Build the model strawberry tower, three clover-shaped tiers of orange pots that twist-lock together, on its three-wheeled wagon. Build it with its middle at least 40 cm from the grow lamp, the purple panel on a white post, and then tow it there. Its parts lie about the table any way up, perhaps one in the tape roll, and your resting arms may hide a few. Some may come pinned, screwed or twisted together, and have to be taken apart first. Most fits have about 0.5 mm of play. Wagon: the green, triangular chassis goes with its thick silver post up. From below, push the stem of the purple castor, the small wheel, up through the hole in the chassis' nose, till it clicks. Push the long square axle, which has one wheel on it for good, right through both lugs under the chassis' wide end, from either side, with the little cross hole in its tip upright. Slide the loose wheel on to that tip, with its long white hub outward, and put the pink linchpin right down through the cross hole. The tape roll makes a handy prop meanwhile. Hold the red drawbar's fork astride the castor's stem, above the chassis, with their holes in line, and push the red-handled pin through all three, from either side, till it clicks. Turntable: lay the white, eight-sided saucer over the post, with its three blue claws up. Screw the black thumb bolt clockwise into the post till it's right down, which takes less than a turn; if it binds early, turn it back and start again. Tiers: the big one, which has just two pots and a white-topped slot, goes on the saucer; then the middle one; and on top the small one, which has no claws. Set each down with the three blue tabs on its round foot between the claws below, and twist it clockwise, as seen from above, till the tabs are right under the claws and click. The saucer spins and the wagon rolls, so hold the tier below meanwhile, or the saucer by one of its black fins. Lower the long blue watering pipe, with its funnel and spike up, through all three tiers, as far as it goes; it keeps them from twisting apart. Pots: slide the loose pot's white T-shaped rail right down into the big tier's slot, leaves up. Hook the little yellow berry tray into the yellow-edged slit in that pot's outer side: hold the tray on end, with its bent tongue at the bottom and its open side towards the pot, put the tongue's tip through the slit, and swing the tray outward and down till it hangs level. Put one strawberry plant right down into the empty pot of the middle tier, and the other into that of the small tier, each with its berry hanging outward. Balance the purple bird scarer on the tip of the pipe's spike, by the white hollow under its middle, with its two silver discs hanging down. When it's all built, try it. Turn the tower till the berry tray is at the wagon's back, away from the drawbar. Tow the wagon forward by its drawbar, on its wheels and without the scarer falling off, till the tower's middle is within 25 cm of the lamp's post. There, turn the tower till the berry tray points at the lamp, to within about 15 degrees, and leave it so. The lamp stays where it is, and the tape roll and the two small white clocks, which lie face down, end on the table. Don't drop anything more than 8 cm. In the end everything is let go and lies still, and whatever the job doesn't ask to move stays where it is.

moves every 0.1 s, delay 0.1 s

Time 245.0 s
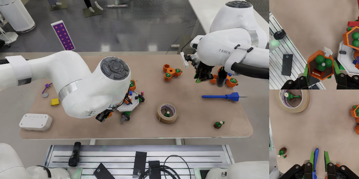C555 R574636360500600499491501600025e595544245 L472642318477596513547500588053e391544248

L565497485500497500490
L557500505
L548503523
L524506539
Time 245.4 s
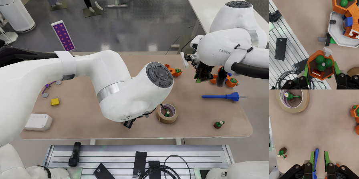C555 R574636360500600499491501600025e595544245 L496642318477597512545499589053e404543259

L507507539500499500490
L492504530
L490503522
L495503510
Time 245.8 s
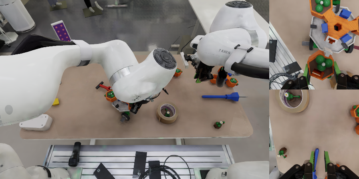C555 R574636360500600499491501600025e595544245 L496645331477597512544500590053e410544266

L499501504
hold
hold
hold
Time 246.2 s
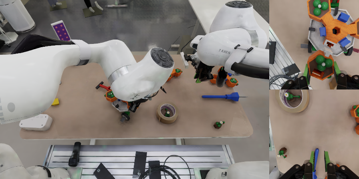C555 R574636360500600499491501600025e595544245 L495645331477597512545499589053e410544266

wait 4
L500500502498500498490
L500500503496500495490
L500500504495500493490
L499499502496500493490
L498500501498500495490
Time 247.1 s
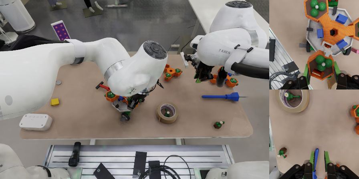C555 R574636360500600499491501600025e595544245 L495645333484598507544501590053e409544266

L497501503499500497490
L497502504
L499502502
hold
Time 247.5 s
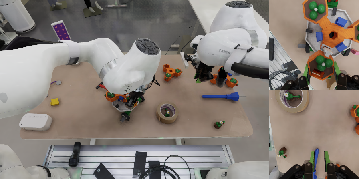C555 R574636360500600499491501600025e595544245 L494645335486599506544500590053e408544266

hold
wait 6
L500502500499500500490
L501504499
L501506500
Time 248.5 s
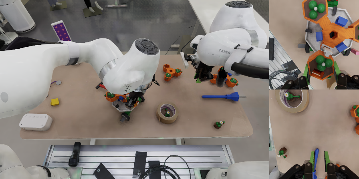C555 R574636360500600499491501600025e595544245 L494646334487599505544501590053e408544266

L501507500
L500504500
hold
hold
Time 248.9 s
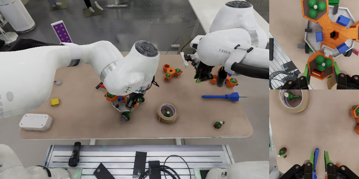C555 R574636360500600499491501600025e595544245 L494648334487599505544501590053e409544267

hold
L500503500
L500507500
L501510500500501500490
L501510500
L501508500
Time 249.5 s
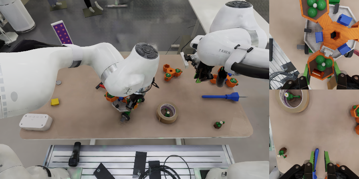C555 R574636360500600499491501600025e595544245 L495651334487599505545502589053e409544267

L500505500
L500506500
L500508500
L500507500
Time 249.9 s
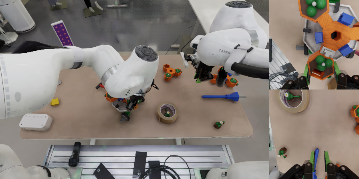C555 R574636360500600499491501600025e595544245 L494653334487599505545501589053e409544268

L501503500
hold
hold
L500502500
L500502500
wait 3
L500501500500500499516
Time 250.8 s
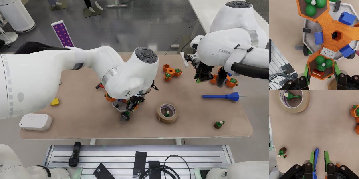C555 R574636360500600499491501600025e595544245 L495653334487599505545501589053e410545268

L500501500500500499516
L500500500500500500516
L500499499500500500511
L501497500
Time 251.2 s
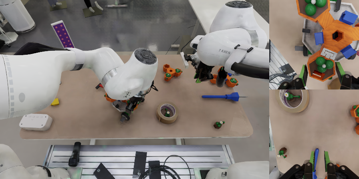C555 R574636360500600499491501600025e595544245 L495654334487599505545501589069e410545268

hold
hold
hold
hold
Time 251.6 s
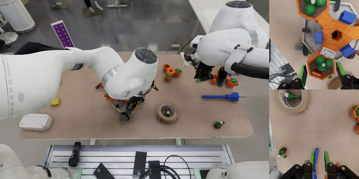C555 R574636360500600499491501600025e595544245 L495653334487599505545501589069e409544267

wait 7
L502484499
L504467498
L486457500499503501486
L467461503497505501486
L446481509496506501488
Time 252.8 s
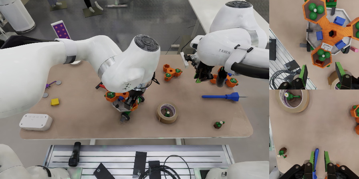C555 R574636360500600499491501600025e595544245 L489639335486599504548503588057e404543262

L439494511496507501500
L437504511496508501500
L438502512496509501500
L438500512495510501500
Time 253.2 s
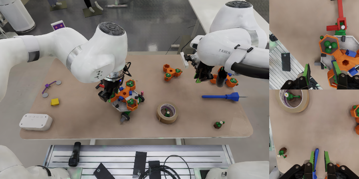C555 R574636360500600499491501600025e595544245 L464637340485599500558509581054e394543255

L437500512495511502500
L438501513495511502500
L438500513495511502500
L438501513495510502500
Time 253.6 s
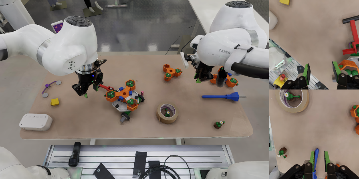C555 R574636360500600499491501600025e595544245 L438637345482598494570517570054e388543250

L438502513495510502500
L438508512495511502500e498501496
L439512512496511502500e501500499
L440521513496510502500
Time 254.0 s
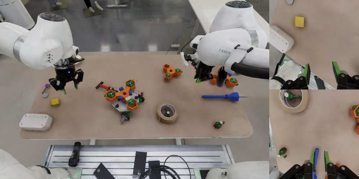C555 R574636360500600499491501600025e595544245 L412640350478597490579524557054e386543250

L443527513496509502500
L449535512496508502500
L453537510497507501500
L464536506498506501500
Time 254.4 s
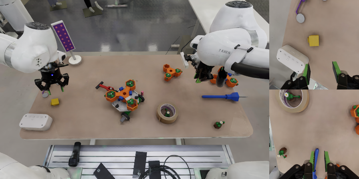C555 R574636360500600499491501600025e595544245 L391652355475596487584529546054e387543254

L472533504499504501500
L485527501
L490524499
L495513500
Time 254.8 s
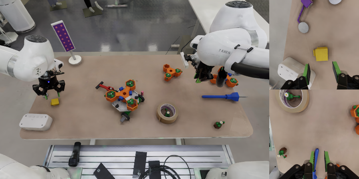C555 R574636360500600499491501600025e595544245 L383664355474596486585530543054e388543259

L498504501
L499498502
hold
hold
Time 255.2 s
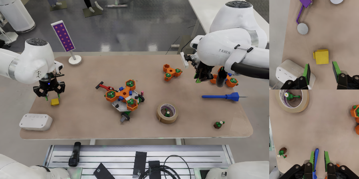C555 R574636360500600499491501600025e595544245 L382665355474596487585529543054e388543260

hold
hold
hold
L500507500500502500500
L501514500500503500500
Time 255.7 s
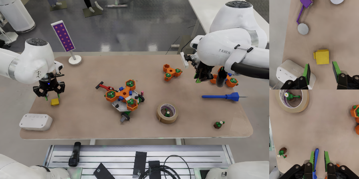C555 R574636360500600499491501600025e595544245 L382665355473595487586530542054e388543261

L501513500
L499511501
L498508501
L498511500
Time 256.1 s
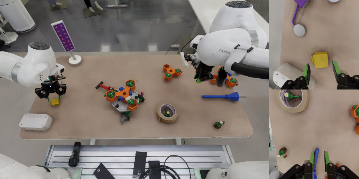C555 R574636360500600499491501600025e595544245 L382670355473595487587530540054e389543263

L499510499
L499505500
L498505500
L497507500
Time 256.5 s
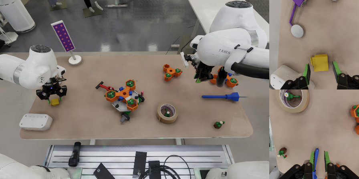C555 R574636360500600499491501600025e595544245 L382672355473596487587530540054e389543264

L497509499
L498507500
L499503500
hold
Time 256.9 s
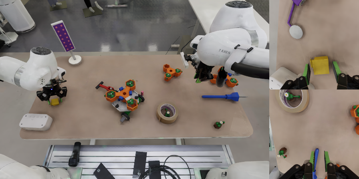C555 R574636360500600499491501600025e595544245 L381675354473596487587530540054e389543265

hold
hold
L500501500500500500460
L500501500500500499460
L500500500500500499460
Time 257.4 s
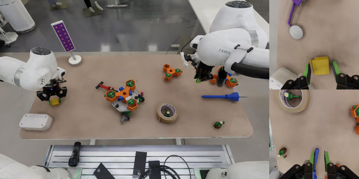C555 R574636360500600499491501600025e595544245 L381675354473596487587530540043e389543265

L500500500499500500460
L501500500499500500465
L501500500500500500465
L501500500500500499465
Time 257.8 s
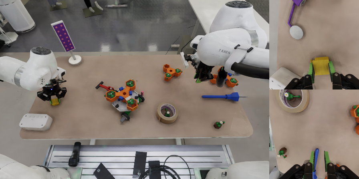C555 R574636360500600499491501600025e595544245 L381675354473595487587530540035e389543266

hold
hold
hold
hold
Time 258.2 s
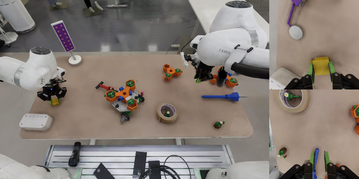C555 R574636360500600499491501600025e595544246 L381675354474596487587529540035e389543264

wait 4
R492498500497505500500 L500485500
R484495500493510499500 L500471500
R476492502486517498535 L514457502501501497490
R473491503482522497535 L528456503502502494490
R473490504479525497532 L546466504503502491490
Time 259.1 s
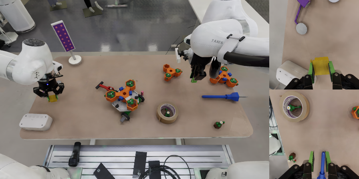C555 R565634360500598482515518597038e595545257 L387661355479597489589524539035e386543257

R474490503479526497522 L551474505504502490490
R476489501478527497512 L555482506504503488490
R477490502478527497500 L555482506505503488490
R477490502478526497500 L554482506505503487490
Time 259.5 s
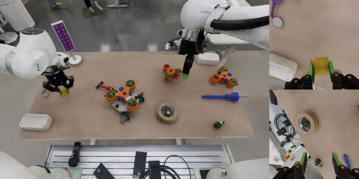C555 R555631360491588454551544574059e595548279 L409652356495600495593507537035e383544251

R477490503479527496500 L554483505505503486490
R478490502479527496500 L554484506505503485490
R478491502478527497500 L553483507506503485490
R479492501478527497500 L554483506506503485490
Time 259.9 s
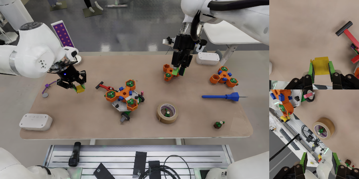C555 R546628361472571436575558531059e596554294 L432645358516599502593484532035e381544250

R478492502478528497500 L553483506506503484490
R477491501479528497500 L553484506506503484490
R478491501479528497500 L553483506506503485490e503499506
R478493501479527497500 L555483505505503486490e506498508
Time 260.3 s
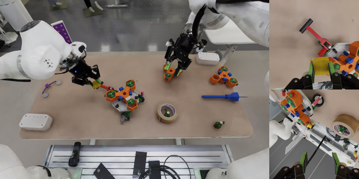C555 R537624362446551433580557480059e598557298 L454637359538592508589461526035e379544251

R477493501479527497500 L555483507505503486490
R476493500479528496500 L556483508505503486490
R476493500479528496500 L556483508505503486490
R474493499479528496500 L553484507505502488490
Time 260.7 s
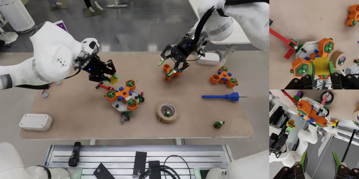C555 R527621364424534445564540435059e599554293 L477630360556582511580443519035e382543256

R473494500479528497500 L551485508504502490490
R473496499481526497500 L543486506503502493490
R472497498482524497500 L537487506502501494490
R473499498485520497500 L526491506502500496490
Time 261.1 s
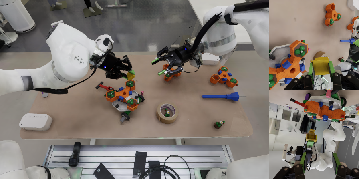C555 R517619365408524469535514407059e597549281 L496625362566574513573433514035e387543262

R476500497488517497500 L522493504502501497490
R480502496493510498500 L511497503
R482503496496506499500 L504498503
R490503498 L499500502
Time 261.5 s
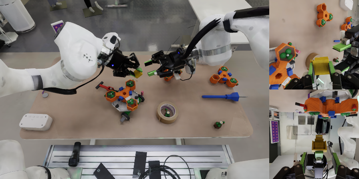C555 R507620363405524481520501402059e595546274 L501623362568572514571431513035e390543264

R498502500
hold
hold
hold
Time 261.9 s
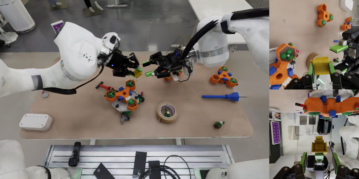C555 R507620364404523482519501402059e595546274 L501623362568572514571431513035e390543264

hold
R494504498
R489506498
R487507499501500499500
R491505501
R493502501
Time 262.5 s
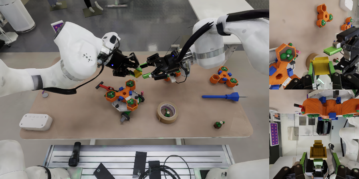C555 R503622363405525482519501402059e594547274 L501623363568572514571431513035e390543264

R493502500
R491503500
R491503500
R491502500
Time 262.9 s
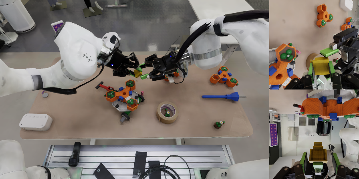C555 R501623362405525482519501402059e594547275 L501623363568572514571431513035e391543264

R494501501
R497501502
R499501502
R499501502
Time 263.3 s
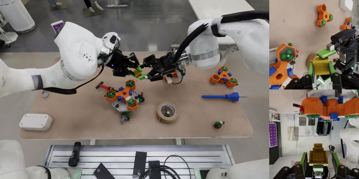C555 R499623362405525482519501402059e594547275 L501623363568572514571431513035e391543264

hold
hold
hold
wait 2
R500500500500501500460
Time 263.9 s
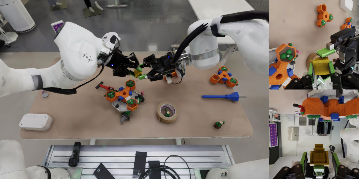C555 R499623362405524482519501402059e594547275 L501623363568572514571431513035e391543264

R500500500500501500460
R500500499500500500460
R500499499500500500460
R500499499500500500460
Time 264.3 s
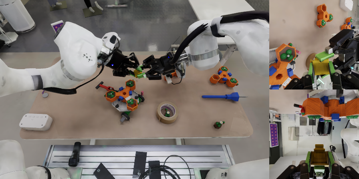C555 R499624363405524483518501402040e593547275 L501623363568572514571431513035e391543264

R500499499500500500460
R500499499500500500460
hold
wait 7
L500500500500500500514
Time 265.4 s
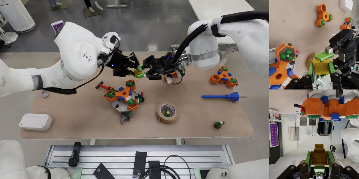C555 R499623362405525483518501402040e593547275 L501623363568572514571431513035e391543264

L500500500500500500513
L500500500500500500513
R501501502 L500500500500500500508
R502503503
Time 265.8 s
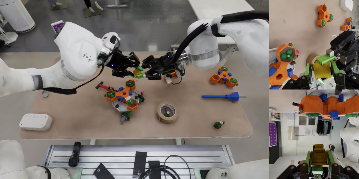C555 R499623362405524482518501402040e593547275 L501623363567572514571431513048e391543264

R501502502
R500502501
hold
hold
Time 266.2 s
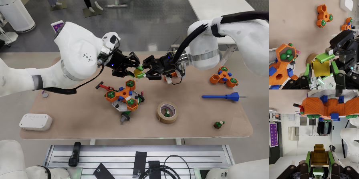C555 R499623362405524483518501402040e593547275 L501623363568572514571431513048e390543264

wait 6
L494493498
L487487497
L481481496
L480482496
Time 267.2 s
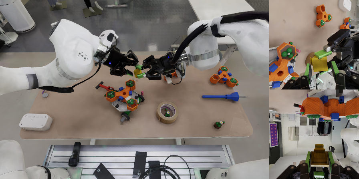C555 R499623362405524483518501402040e593547275 L497618362568572514571431513048e387543262

L490491497
L497499499
L501503500
hold
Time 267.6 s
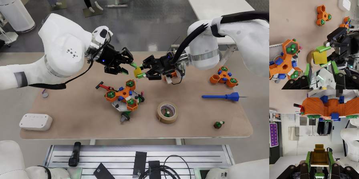C555 R499623362405524483518501402040e593547275 L494616361568572514571431513048e383543259

hold
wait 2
L489504501500500502500
L478507502499500505500
L461512501497500510500
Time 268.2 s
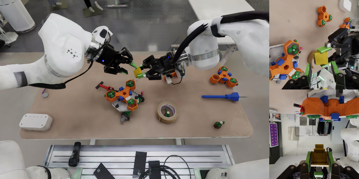C555 R499623362405524483518501402040e593547275 L490617362565574514573433513048e383543258

L454513500497500513500
R501494491503495499490 L449516500496500516500
R502488482506490498490 L450516500496500518500
R504484470510483495490 L450515501496500519500
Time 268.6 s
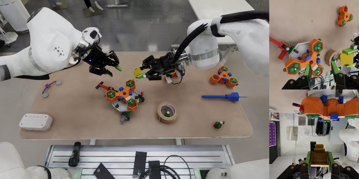C555 R499621359406526477525505403040e593547274 L470624363548587510586451516048e382544255

R506485465513479494490 L451514502496500520500
R506489462515475493490 L451516501495500520500
R507493464516474493490 L451516503495500520500
R507498465516473492490 L453514503496500517500
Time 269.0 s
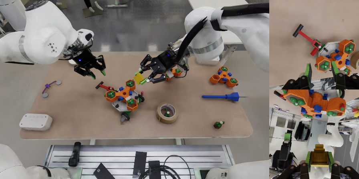C555 R501617344421542455557521421040e593546270 L450630364521598504596478518048e384543254

R507500467516474492490 L455513502497500515500
R507506469517473492490 L462511501497500512500
R508510470518473492490 L467510501498500510500
R508517473517472492490 L476508501498500506500
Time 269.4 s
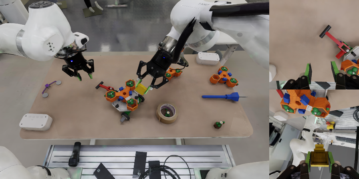C555 R503619331448562441585529456040e591546268 L433635365503600501598496518048e386543255

R507520477517473492490 L480506501499500504500
R506525482517473492490 L490503500
R505528485518473493490 L496502500
R504532487517474493490
